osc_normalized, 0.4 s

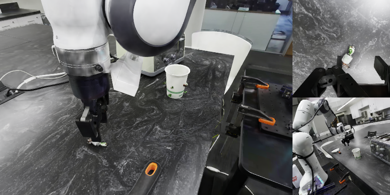R 534 368 76, 1 0 -100, -38 93 0, 58. Camera 305 581 385, 35 -73 -59, -90 -43 0

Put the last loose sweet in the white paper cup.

[0.086, -0.018, -0.048, 0.008, -0.007, -0.180, -0.31]
